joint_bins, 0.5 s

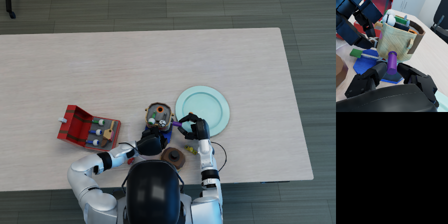R joints -17 -17 -1 20 -8 -9 -2, 326 -92 85, 27 91 -30, 94 -18 30, 17, tips -9 71 129, -9 93 127, -47 40 57. L joints -56 41 -85 7 91 21 34, 292 7 76, 77 -16 -61, -20 -98 0, 23, tips 3 68 122, 2 99 128, 45 46 56. Camera 28 -32 1064, 34 -1 -94, -1 -100 1

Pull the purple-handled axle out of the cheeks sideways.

129 122 123 134 134 119 135 0 128 128 128 128 128 128 128 128 128 128 128 128 128 128 129 127 0 128 128 128 128 128 128 128 128 128
